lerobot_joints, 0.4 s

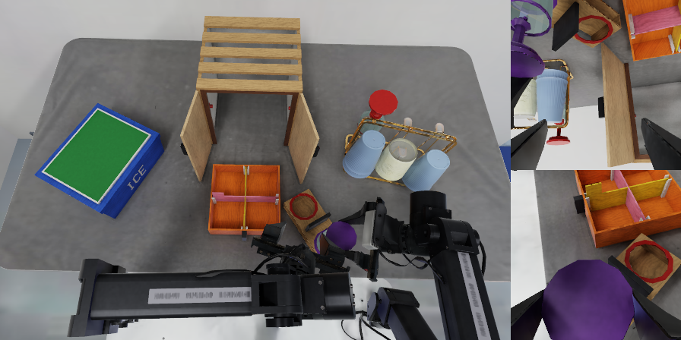R joints -7 53 42 -71 -48 -78, 155 -193 144, 15 73 -67, 97 -25 -5, 66. L joints -87 105 101 -66 -45 119, 146 -94 229, 71 -21 -68, 30 95 2, 74. Camera 1 1 855, 40 0 -92, 2 -100 1
{"right_j1.pos": -6.9, "right_j2.pos": 52.9, "right_j3.pos": 42.4, "right_j4.pos": -71.2, "right_j5.pos": -48.5, "right_j6.pos": -78.2, "right_grip.pos": 73, "left_j1.pos": -86.9, "left_j2.pos": 104.7, "left_j3.pos": 101.3, "left_j4.pos": -66.3, "left_j5.pos": -45.3, "left_j6.pos": 118.8, "left_grip.pos": 82}

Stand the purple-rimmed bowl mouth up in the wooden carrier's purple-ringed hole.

{"right_j1.pos": -2.7, "right_j2.pos": 51.4, "right_j3.pos": 32.7, "right_j4.pos": -57.2, "right_j5.pos": -45.6, "right_j6.pos": -70.2, "right_grip.pos": 45, "left_j1.pos": -86.9, "left_j2.pos": 104.7, "left_j3.pos": 101.3, "left_j4.pos": -66.3, "left_j5.pos": -45.3, "left_j6.pos": 118.8, "left_grip.pos": 82}
